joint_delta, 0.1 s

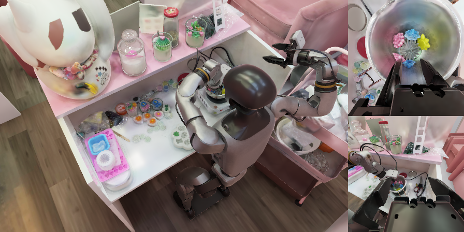R joints 40 -62 -106 -23 82 74 49, 165 -280 331, 88 36 -31, 36 -93 -5, 82. L joints -101 6 -68 26 -94 77 11, 255 -124 115, 16 -33 -93, -96 -26 -7, 38. Camera -235 423 1005, 45 -30 -84, -55 -84 1

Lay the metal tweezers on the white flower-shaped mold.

L478499509513495508490501
